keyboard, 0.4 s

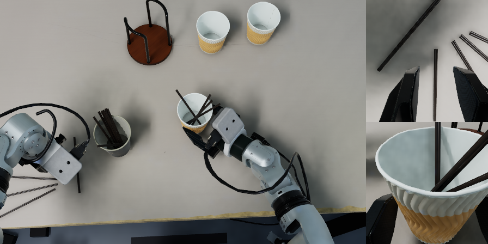R 29 900 314, -75 26 61, 63 0 78, 62. L -261 898 222, 4 100 -6, -62 -2 -78, 32. Camera 939, 0 95 32, 100 0 0

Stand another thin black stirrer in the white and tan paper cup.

R> x3 L> s1
